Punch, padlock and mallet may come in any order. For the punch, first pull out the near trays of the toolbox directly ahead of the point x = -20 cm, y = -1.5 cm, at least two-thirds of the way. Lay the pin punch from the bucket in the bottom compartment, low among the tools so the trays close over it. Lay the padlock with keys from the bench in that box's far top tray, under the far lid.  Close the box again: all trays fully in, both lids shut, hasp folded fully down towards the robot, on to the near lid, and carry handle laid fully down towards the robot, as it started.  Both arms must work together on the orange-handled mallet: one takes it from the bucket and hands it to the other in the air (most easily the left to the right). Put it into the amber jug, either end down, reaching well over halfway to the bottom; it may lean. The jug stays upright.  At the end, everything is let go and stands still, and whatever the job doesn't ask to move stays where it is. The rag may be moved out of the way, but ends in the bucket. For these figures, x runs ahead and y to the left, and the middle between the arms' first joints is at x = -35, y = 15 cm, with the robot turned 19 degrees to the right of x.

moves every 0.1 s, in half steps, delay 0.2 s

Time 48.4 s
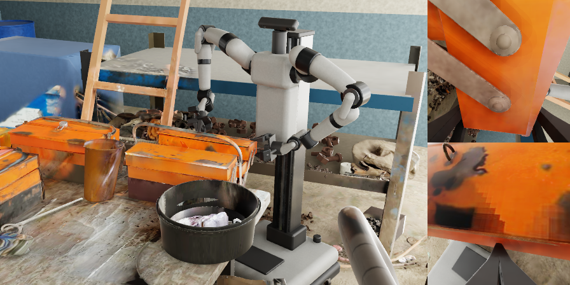C520 R481686765496555417405524520000e491579825 L537685737413511547490401504059e623613674

R500500500 L500500500
R503502503 L500504506
L501504507
L500504506
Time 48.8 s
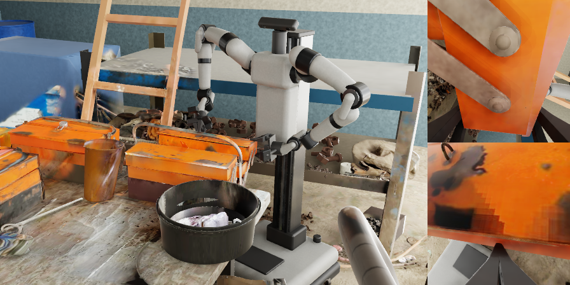C520 R481686766496556418405524521000e491579826 L537685737413510547490401504059e623613674

L500504506
L500504506
L501504504
L501504504
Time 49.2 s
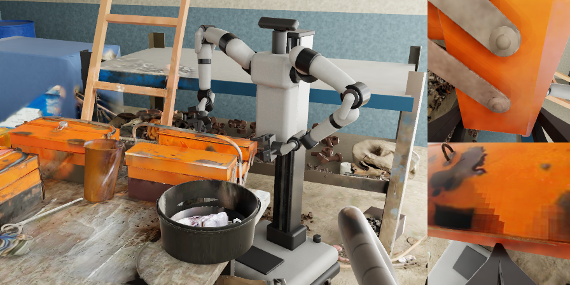C520 R481686766496556417405524521000e491579826 L537685737413510547490401504059e623613674

L500504506
R499496496 L499502501
R495494491 L496498498
R492494491 L494496497
R491488487 L493494495
R488486484 L493494495
R487484482 L495494494
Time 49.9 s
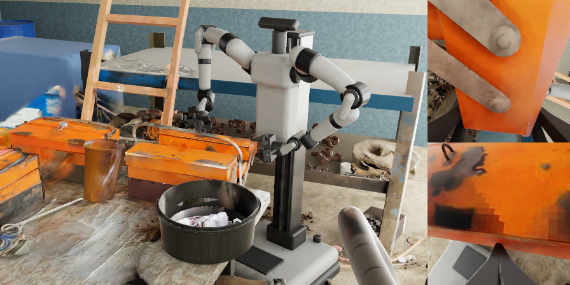C520 R481686766496556417405524521000e491579826 L537685737413510547490401504059e623613674

R485484481 L493492493
R484482479 L492490494
R483480478 L492488494
R483478475 L490488493
